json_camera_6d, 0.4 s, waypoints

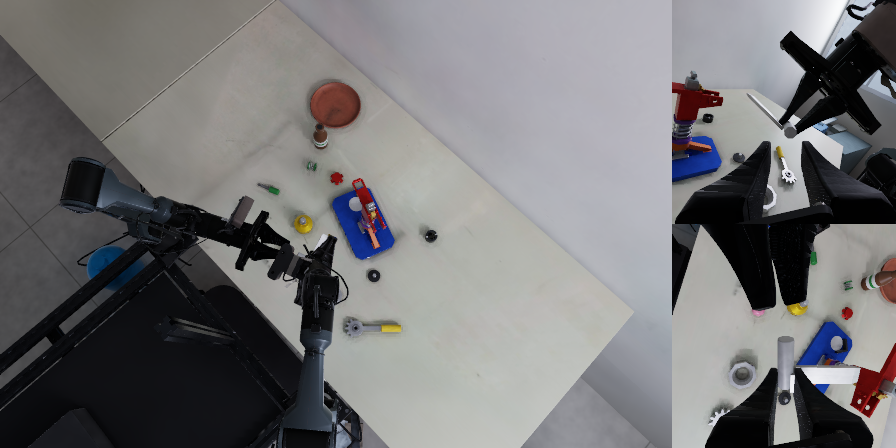R -52 87 1129, -10 -15 98, 47 -88 -9, 14. L -124 56 1137, 95 29 -5, -26 74 -63, 28. Camera 1337, 0 -27 -96
{"right": {"position": [-0.052, 0.087, 1.129], "rotation": [-0.879, -0.450, -0.158, 0.466, -0.880, -0.088], "gripper": 0.014}, "left": {"position": [-0.124, 0.056, 1.137], "rotation": [0.149, -0.610, -0.778, -0.259, 0.735, -0.626], "gripper": 0.028}}

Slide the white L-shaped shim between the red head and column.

{"right": {"position": [-0.052, 0.087, 1.129], "rotation": [-0.880, -0.448, -0.158, 0.465, -0.881, -0.088], "gripper": 0.000}, "left": {"position": [-0.085, 0.071, 1.134], "rotation": [0.154, -0.615, -0.773, -0.290, 0.720, -0.630], "gripper": 0.027}}
